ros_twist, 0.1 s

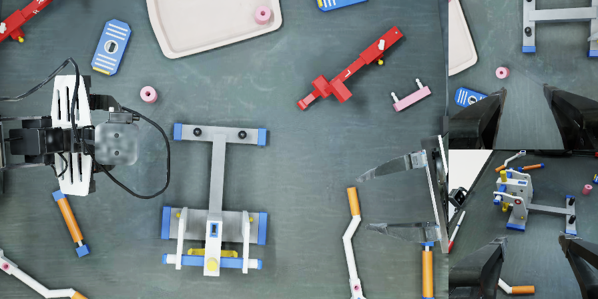R -46 -206 184, -17 91 -39, 98 18 -1, 58. L 58 148 154, 14 -46 -87, -99 0 -16, 42. Camera 3 6 871, 3 -2 -100, 0 -100 2

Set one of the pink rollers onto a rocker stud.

right_twist: {linear: {x: 0.000, y: 0.000, z: 0.000}, angular: {x: 0.00, y: 0.00, z: 0.00}}
right_gripper: {position: 0.059}
left_twist: {linear: {x: 0.098, y: -0.040, z: -0.088}, angular: {x: 0.67, y: 0.13, z: 0.07}}
left_gripper: {position: 0.042}
